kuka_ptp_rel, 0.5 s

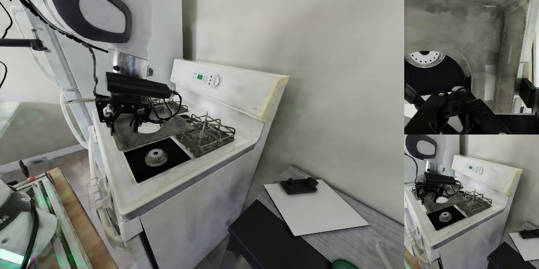R joints 18 -29 -23 -158 -5 117 -75, 295 -3 122, -24 11 -96, -94 23 26, 59. Camera 151 -411 353, 68 51 -53, 62 -78 5

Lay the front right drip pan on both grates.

PTP_REL {A1 2.43, A2 13.52, A3 -3.23, A4 12.25, A5 3.86, A6 0.71, A7 -4.99}
GRIP(18.8)
